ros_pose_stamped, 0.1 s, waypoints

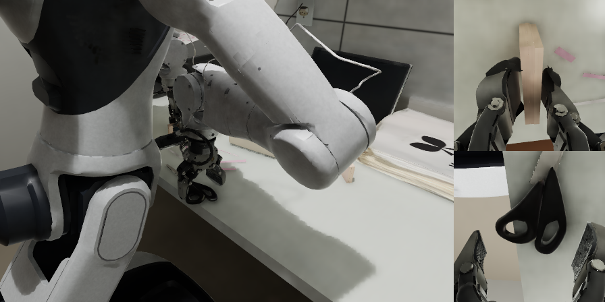R 110 -111 19, -6 5 -100, 100 -1 -6, 94. L 273 178 32, 9 -2 -100, -27 -96 -1, 16. Camera -298 -645 492, 60 64 -48, 73 -68 0
right_pose: {position: {x: 0.1101, y: -0.1113, z: 0.0195}, orientation: {x: -0.710, y: -0.703, z: 0.002, w: 0.038}}
right_gripper: {position: 0.0938}
left_pose: {position: {x: 0.2728, y: 0.1781, z: 0.0322}, orientation: {x: 0.990, y: -0.136, z: 0.047, w: 0.004}}
left_gripper: {position: 0.0161}

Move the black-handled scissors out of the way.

right_pose: {position: {x: 0.1121, y: -0.1115, z: 0.0146}, orientation: {x: -0.707, y: -0.707, z: 0.004, w: 0.033}}
right_gripper: {position: 0.0931}
left_pose: {position: {x: 0.2705, y: 0.1780, z: 0.0299}, orientation: {x: 0.990, y: -0.137, z: 0.044, w: 0.003}}
left_gripper: {position: 0.0093}
